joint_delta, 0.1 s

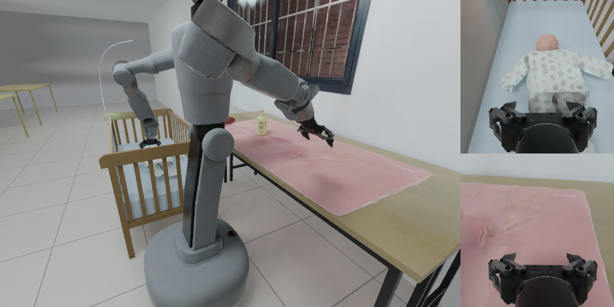R joints -150 30 83 139 73 -26 14, 336 -354 170, 70 10 -70, 14 -99 -1, 101. L joints 143 -75 -59 -85 -98 -7 -18, -218 665 -124, -3 59 -80, 100 4 -1, 101. Camera -343 -915 451, 41 83 -38, 90 -44 0

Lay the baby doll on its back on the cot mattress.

R500500500500500500500501 L518503499477488497496501
